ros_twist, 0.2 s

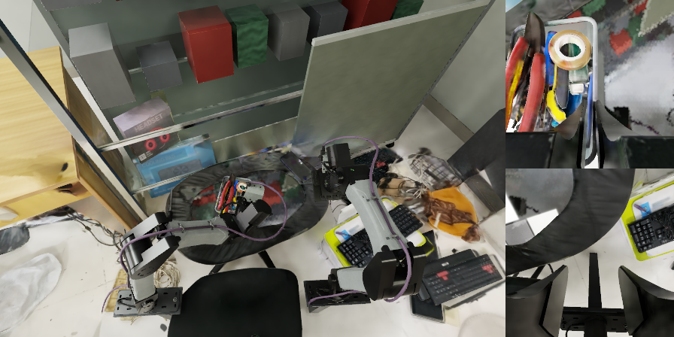R 274 -287 558, 40 2 -92, 5 -100 0, 56. L 304 -19 476, 88 -10 -46, -21 -96 -18, 8. Camera -150 -11 1383, 56 -4 -83, -5 -100 1

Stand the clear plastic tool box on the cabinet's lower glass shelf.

right_twist: {linear: {x: 0.000, y: 0.000, z: 0.000}, angular: {x: 0.00, y: 0.00, z: 0.00}}
right_gripper: {position: 0.055}
left_twist: {linear: {x: -0.001, y: 0.000, z: 0.002}, angular: {x: 0.00, y: 0.00, z: 0.00}}
left_gripper: {position: 0.008}
